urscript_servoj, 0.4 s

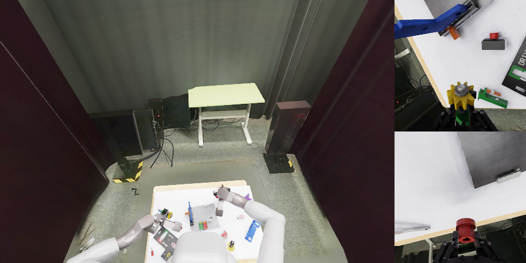R joints 60 31 -90 -69 -56 -19 46, 547 -162 86, 42 3 -91, 22 97 14, 25. L joints -48 68 83 -119 22 30 -39, 399 210 163, 47 -17 -87, -79 37 -50, 20. Camera -55 -9 1386, 71 -2 -71, -6 -100 -3
servoj([1.0500, 0.5413, -1.5755, -1.1957, -0.9803, -0.3337, 0.8007]) # right
rq_move(165) # right
servoj([-0.8400, 1.1798, 1.4479, -2.0694, 0.3882, 0.5204, -0.6818]) # left
rq_move(184) # left

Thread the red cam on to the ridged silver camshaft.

servoj([1.0392, 0.6007, -1.4683, -1.2639, -0.7853, -0.3110, 0.8473]) # right
rq_move(255) # right
servoj([-0.9212, 0.9345, 1.3816, -1.7622, 0.2306, 0.8353, -1.1145]) # left
rq_move(255) # left
